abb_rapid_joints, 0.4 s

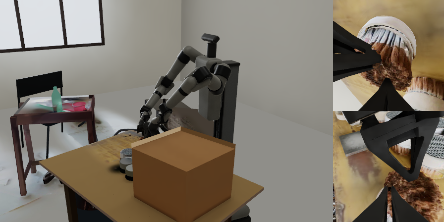R joints -30 18 -56 -65 20 -14 -48, 445 106 54, -4 92 -38, 100 5 1, 4. L joints 55 158 52 -114 -7 -6 -11, 472 136 62, 37 -31 -87, -20 89 -40, 0. Camera 895 1709 835, -31 -89 -34, -94 33 0
T_ROB_R: MoveAbsJ [-30.0,18.2,-55.6,-65.0,20.3,-13.8,-47.9], vmax, fine, tool0;
T_ROB_R: g_MoveTo 4.5;
T_ROB_L: MoveAbsJ [54.8,158.5,52.3,-114.2,-7.3,-6.2,-10.7], vmax, fine, tool0;
T_ROB_L: g_MoveTo 0.0;

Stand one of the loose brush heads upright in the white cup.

T_ROB_R: MoveAbsJ [-28.9,16.5,-54.5,-62.3,18.5,-16.1,-49.1], vmax, fine, tool0;
T_ROB_R: g_MoveTo 0.0;
T_ROB_L: MoveAbsJ [55.1,158.9,52.0,-114.1,-7.2,-6.6,-11.0], vmax, fine, tool0;
